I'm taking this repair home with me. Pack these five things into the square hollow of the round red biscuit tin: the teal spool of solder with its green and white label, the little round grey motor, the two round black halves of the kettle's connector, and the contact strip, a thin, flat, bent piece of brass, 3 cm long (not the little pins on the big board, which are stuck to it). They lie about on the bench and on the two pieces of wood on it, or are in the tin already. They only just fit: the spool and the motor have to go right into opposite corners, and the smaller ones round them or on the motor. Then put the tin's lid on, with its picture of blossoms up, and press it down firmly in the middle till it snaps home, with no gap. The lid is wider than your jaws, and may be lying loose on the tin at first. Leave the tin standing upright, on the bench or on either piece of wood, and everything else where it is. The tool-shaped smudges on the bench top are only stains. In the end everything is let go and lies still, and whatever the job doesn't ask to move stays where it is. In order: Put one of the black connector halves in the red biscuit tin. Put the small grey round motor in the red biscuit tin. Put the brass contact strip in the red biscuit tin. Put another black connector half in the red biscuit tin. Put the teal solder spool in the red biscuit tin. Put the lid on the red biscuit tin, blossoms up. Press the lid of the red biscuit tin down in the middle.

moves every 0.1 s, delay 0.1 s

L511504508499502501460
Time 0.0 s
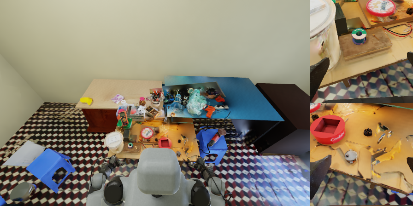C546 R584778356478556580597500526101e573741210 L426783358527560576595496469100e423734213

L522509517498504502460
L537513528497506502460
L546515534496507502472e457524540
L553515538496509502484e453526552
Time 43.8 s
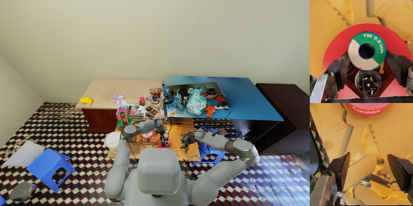C546 R568797389468594514538500592055e630669319 L533813403533590473436500423051e448707368

L502508499e500513497
L503506498
L502506499
L502507499
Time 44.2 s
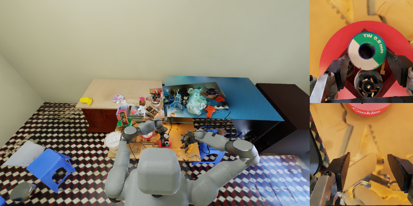C546 R568797389468594514538500592055e630669319 L533816403533590473437500423051e448710368

L502507499
L502507499
L502507499e501511497
L501508499e501512497
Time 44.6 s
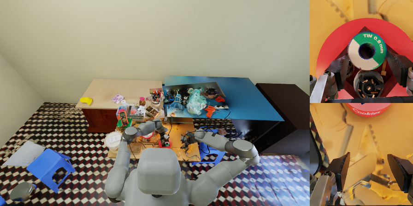C546 R568797389468594514538500592055e630669319 L533818403533591473437500423051e449712367

L503506498
L501503499
hold
hold
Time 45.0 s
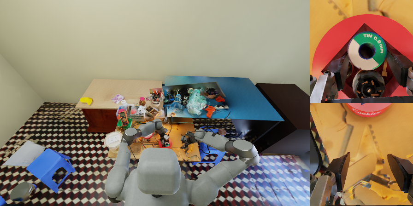C546 R568797389468594514538500592055e630669319 L534820403533591473437500422051e450714367

hold
hold
L501500500500500500514
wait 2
L500501500500500500493
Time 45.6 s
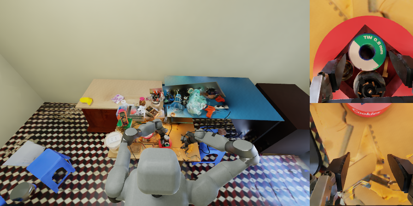C546 R568797389468594514538500592055e630669319 L534820402533591473437500423062e450714367

L500501500500500500490
L500500500500500500492
hold
hold
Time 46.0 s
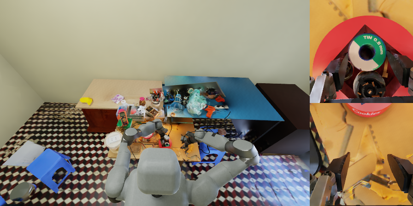C546 R568797389468594514538500592055e629669320 L534820402533590473437500423054e450714367

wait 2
R488503508500499501500 L499493501
R476506516500497502500 L498486502
R462509526501494502500 L485479508500497500500
R455512532501494503500 L472477514500493501500
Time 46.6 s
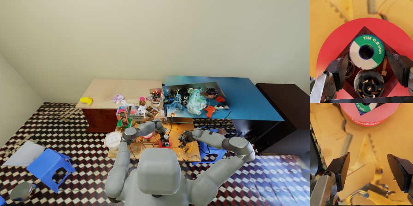C546 R561798393466593513535500594055e625670326 L533817403533590473437500423054e447713367

R449513535501493503500e469524541 L455486521500489501500
R450514536500493503500e468529538 L448495523500487501500e459501492
R448513537500493504500 L441501525500485502500e460505489
R448513539501494504500 L444501523499485501500
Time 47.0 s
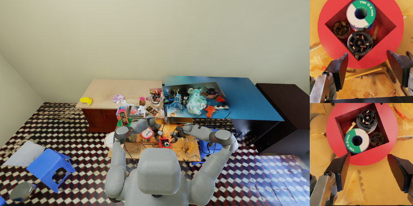C546 R541803407460591509525501597055e613678343 L515812412536591479449500414054e433710366

R449513539501494503500 L444501524500486501500
R450513538501493503500 L442501525500485502500
R450513539501494504500e454539523 L441501526500485502500
R451514540501495504500e451544519 L442500527500485502500
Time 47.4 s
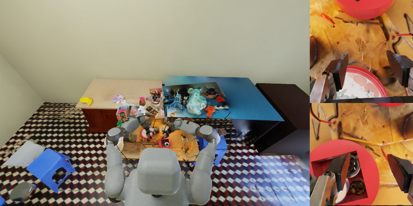C546 R519808422455589505513501599055e594688357 L493813423538591486466500406054e421710362

R455513536501495504500 L441500527500485501500e482506490
R460510533501495503500 L441501525500485501500e485508490
R475508527 L447502522500486501500
R484507522501500501500 L453502520500488501500
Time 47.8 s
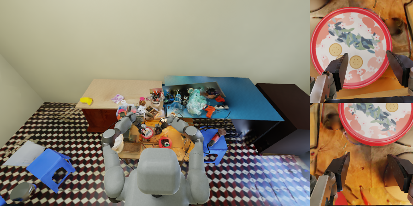C546 R499812435450586502504501600055e574703363 L468813435538592495487500401054e414711359

R495504512e487517499 L466501515500492501500
R500502506e499510498 L475501510500494501500
R501500502 L489500504500497500500
L496500501
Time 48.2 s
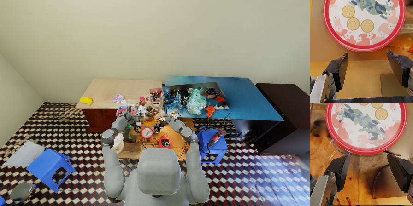C546 R498813438449586502504500600055e568708363 L459813440538593498495500400054e413712358

R502501499
R502501499
hold
hold
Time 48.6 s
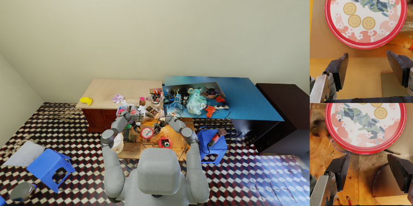C546 R498813438449586502505500600055e568708363 L458813440538593499496500400054e413712358

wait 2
R498509498 L504510498
R497518497 L507519496
R495520497 L508522497
R494516500 L506519499
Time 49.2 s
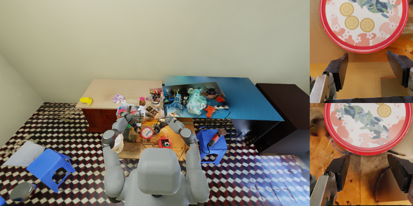C546 R497817437449586502505501600055e566710363 L460817439538592498496500400054e414714358

R494508502 L506511501
R493503501 L506505500
R494500501 L506501499
R494499501 L506501499
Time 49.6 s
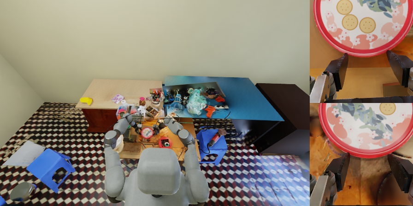C546 R496820438450587502505501600056e563714363 L461821439538593499496500400054e417716359

R494499500 L506500499
R494498500 L506500499
R494498500 L506500499
R494498500 L506500499
R494498500 L506500499
R494498500 L506500499
R494487500 L506489499
R495475500 L506477499
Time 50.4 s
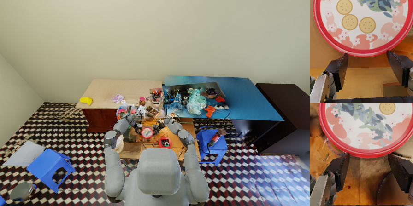C546 R496820438450587502505501600056e563713363 L462820439538593499496500400054e416715359

R502465496 L513468495
R509463492 L521466491
R521476483 L534478484
R527489478e549489490 L540489480
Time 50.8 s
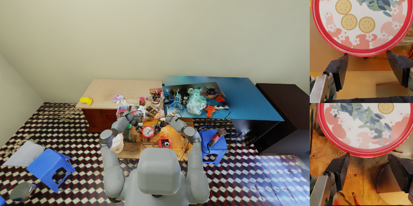C546 R500810436450587503506500600056e575704363 L466810437537593499497500400054e410710357

R532497473e549496486 L545497474
R530496474 L543498474
R531497474 L542499474
R531497475 L543499474e500511497
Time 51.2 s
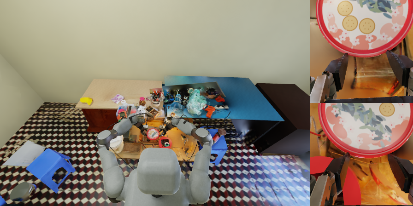C546 R515809426450587503506500600056e593700357 L481809428537593499496500400054e407709356

R532497475 L543499474e502513498
R532497476 L544498475
R532497476e535499477 L544498475
R533497476e534501475 L543498475
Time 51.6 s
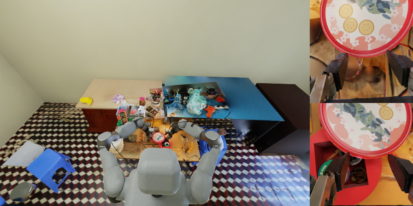C546 R530808417450587503505500600056e607697349 L496809418538593499496500400054e408713355

R532498477 L538500476
R532499477 L535500478
R524499482 L527500482
R518499487 L520500486
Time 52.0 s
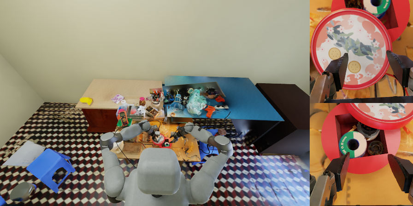C546 R543808408449586502505500600056e618696340 L511808409538592498496500400054e411716356

R507499493 L508501494
R503499498e504503496 L503500498e502495503
Le501494502
L497501501
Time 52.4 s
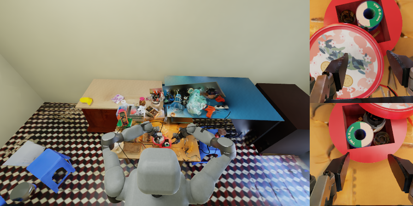C546 R546808405449586502505500600056e621696336 L515808406539592498496500400054e413716357

L498501501
L498501501
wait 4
R493500505499500497500 L488499505498500498500
R486500510498500495500 L476499511497500496500
R475498518497499494500 L464502519496499494500
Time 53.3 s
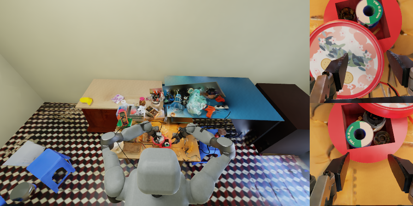C546 R543808406452588500505502600056e617696340 L510808408540591496495498400054e411715356

R473498522496500492500 L461505519495499493500
R473498523496500492500 L461511519495499493500
R476498522497500493500 L463516518496499493500
R485499518498501495500e473506516 L472515514497499495500
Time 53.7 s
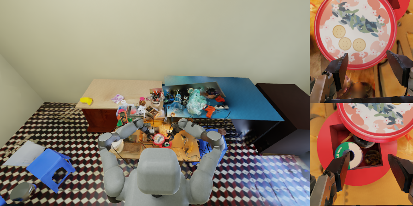C546 R534808413461592494504508600056e606696349 L498811414548587491494492400054e408715354

R489499514499500496500e480506511 L479512510497499497500
R495500508 L493505505498500497500
R496500503 L499502502
L503499500
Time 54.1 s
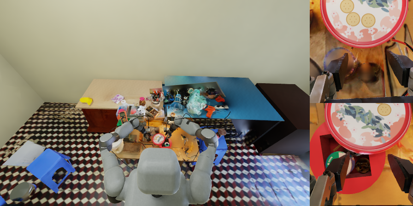C546 R530808417465593492505510599056e599697354 L490815418551585488495489401054e409717354

L504499499
L503499499
L502499499
hold
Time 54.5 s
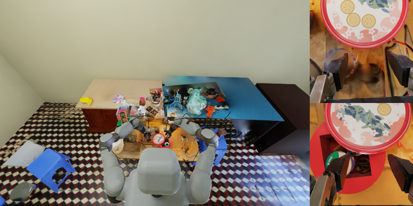C546 R530808417465593492505510599056e599698354 L491815418551585488495489401054e409718354

hold
hold
R499505499 L504506498
R498510498 L508513497
R497512497 L509515497
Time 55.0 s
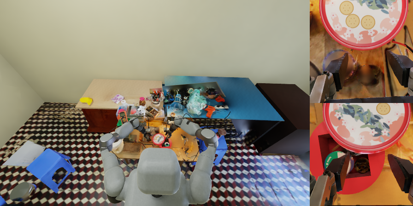C546 R530809417465593493505510599056e599698354 L492816418552585488495489401054e410718354

R496511498 L508513498
R495506499 L506508500
R494503499 L506504500
R493502499 L506501500
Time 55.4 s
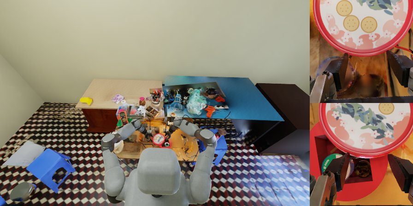C546 R529812416465594493505510599056e598700355 L495819417552585488495489401054e412721355

R491502499 L508500499
R492502499 L508500498
R492501498 L508499498
R492501497 L508499498
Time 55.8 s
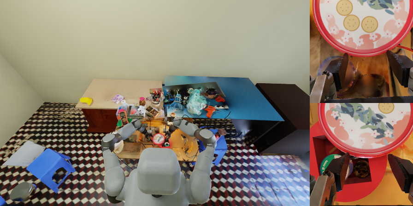C546 R529813417466594493506510599057e597700355 L495820418551585488495489401054e413720355

R492500497 L508499498
R492500497 L508499498
R492500497 L508499498
R492500497 L508499498
R492500497 L508498498
R492498497500499503500 L508494498501500502500
R493496497501499505500 L508490498502500503500
R494493496503500508500 L508483498503501505500
R493490496504500509500 L507480497504501507500
R494490494503499509500 L510479497504502507500
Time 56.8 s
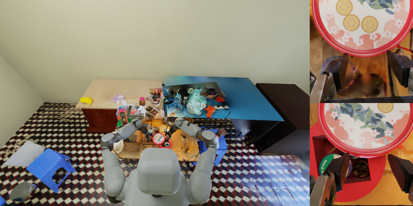C546 R530812417461592497506506600057e601701352 L495817418545589492497492400054e411718355

R494491494502498508500 L510483496503502505500
R494492495502499507500 L510485496503501504500
R492492496502499506500 L508488496502501504500
R492493495501499506500 L508490496502501503500
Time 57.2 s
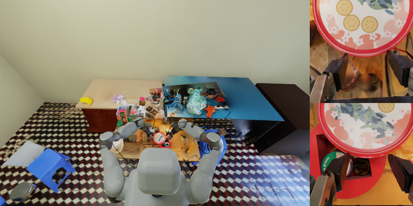C546 R531810416454589500506503600057e607701348 L496811417538592496497497400054e410713356

R492493496501499505500 L508491497502501502500
R492493496501499505500 L508492496501501502500
R490494497501499504500 L506494497
R491494497501499504500 L507494497501501501500
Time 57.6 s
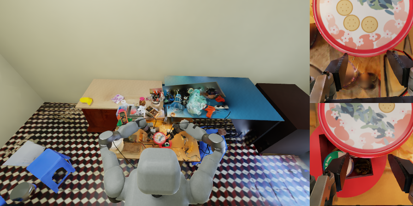C546 R532809416450587502506501600057e610701346 L497809417535594498497499400054e410711357

R491493496501499504500 L507493496501501502500
R491494497501499504500 L507494497e502490504
R490495498501499503500 L506496498e502491504
R490495498 L505498497
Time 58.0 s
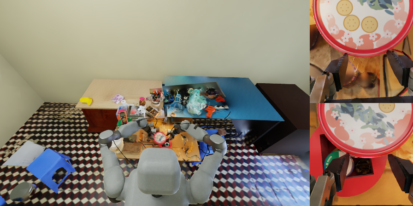C546 R532808415448586503506500600057e611701345 L498807416532595499497499400054e410709357

R491495498 L506498498
R491495498 L506498498
R491495498 L506497498
R491495498 L506497498
R491496498 L506497498
R497496494 L513498494
R504496490 L519498490
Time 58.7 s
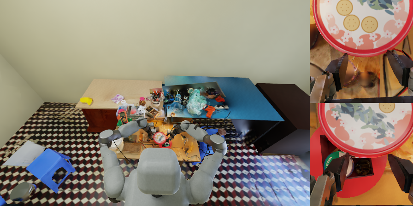C546 R532808415448585503506500600057e612701344 L498807416532595499497500400054e410709358

R508496488 L523498487
R507496488 L523498486
R507496488 L522498487
R507497488 L522498487e507495505
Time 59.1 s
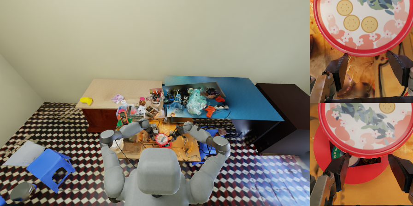C546 R538808411448585503506500600057e616701340 L504808413532595499497500400054e412709358

R501496492 L516498491e506491505
R498496493 L513498492
R499495492 L514498492
R501496492 L516498490
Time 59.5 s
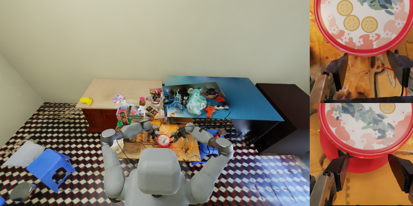C546 R542809408448585504506500600057e619700338 L508808410532595499497500400054e413708359

R498496494 L512498492
R496495495 L511498493e505489505
R497495495 L511498494e506486506
R496495494e503504496 L511498494
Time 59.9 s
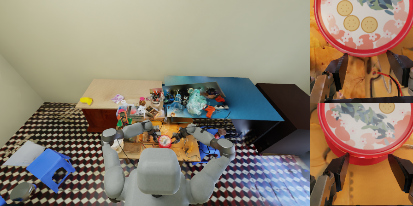C546 R545809407448585504506500600057e621700335 L511808408532595498498499400054e415707360

R496496494e503504496 L511498494
R496496495 L511498494
R495496496 L509498494e506487505
R492496497 L507498495e505487505
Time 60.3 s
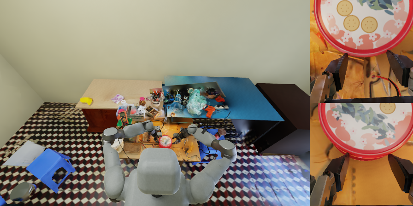C546 R547809405448585504506500600057e623700334 L513808407533595499497499400054e416705361

R490496498 L505497498
R491496498 L505498497
R491496498 L506498497
R491496498 L506498497
R491496498 L506498497
R491496498 L506498497
R491496498 L506498497
R491504498 L506506497
R491511498 L506514497
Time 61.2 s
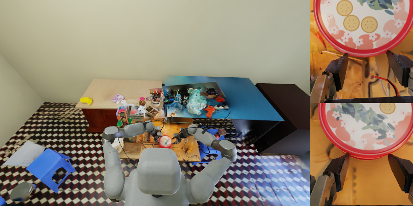C546 R547809405448585503506500600057e623700333 L513808406532595499497500400054e417702362

R496510498 L499511497
R501505498 L492502497e496490500
R505490499 L485480494e485476496
R509480500 L478464491
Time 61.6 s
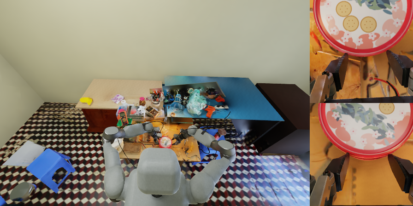C546 R547812404447585503505500600057e622701334 L511810405534594498496499400054e415701361

R487480502500499490500 L472462484
R462486502500499480500 L467469476
R442489497500496480500e465492536 L472479478
R451496496500497481500e460496535 L479486483e484476488
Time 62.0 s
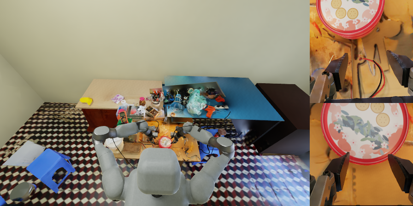C546 R542807406464593502506500600057e618697339 L501797399534594498496500400054e404692356

R465500497500499486500 L489494491e496477496
R474499498501498490500 L494498498
R491500500500499495500 L498500500
R496500500
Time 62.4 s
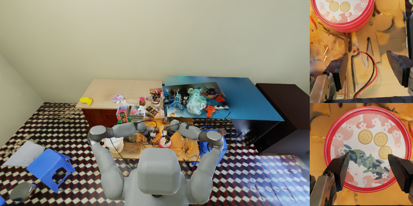C546 R529806405481598501505500600057e606696350 L497794396533594498496499400054e401686354

R502500501
hold
hold
hold
R500503499500500500460
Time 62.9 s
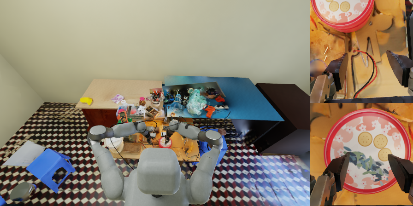C546 R529806406482598501505500600057e605696351 L496794396533594498496499400054e401685354

R500507499500500500460
R500511499500500500460
R501512499500500500472
R501511500500500500485e494494504
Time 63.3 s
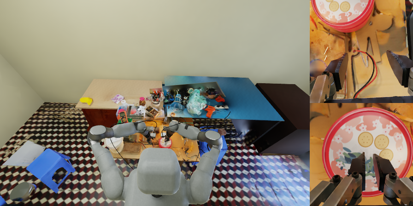C546 R529809406482598501504500600009e604696351 L496794396533594498496500400054e401685354

R500509500e493491505
R502507501
R503507501
R503509501
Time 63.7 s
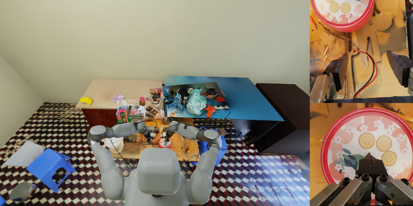C546 R528811405481598501504500600000e603695352 L496794396533594498496500400054e401685354

R503511500e494496504
R503512500e492494505
R505512499
R505512498
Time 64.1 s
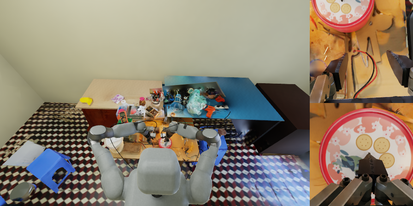C546 R528813406481598501505500600000e601693353 L496794396533594498496500400054e401685354

R500500500500500500500
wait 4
R501489499500500500540
R502477498500500500540
R516467492500500500540
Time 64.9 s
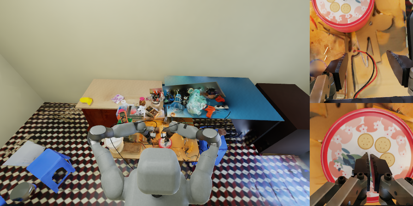C546 R528811406481598501505500600017e602691352 L496794396533594498496500400054e401685354

R528464485500500500529
R535472481500500499517e530471477
R532479479501499499508e525473477
R524486483
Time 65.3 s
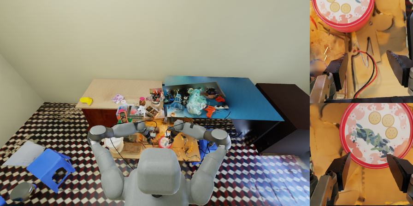C546 R539799400482598501505500600054e611682345 L497794396533594498496500400054e401685354

R517489488
R506494494
R502497498
hold
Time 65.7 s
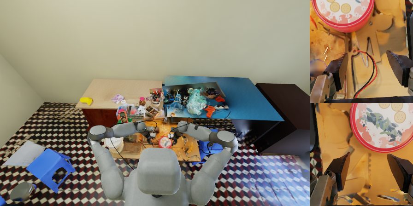C546 R545796395483598502505499600055e616678340 L497794396533594498496500400054e401685354

hold
hold
hold
hold
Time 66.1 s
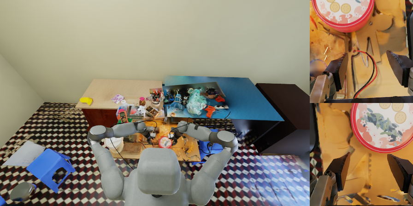C546 R545796395482598501504499600055e616678340 L497794396533594498496500400054e401685354

hold
hold
hold
hold
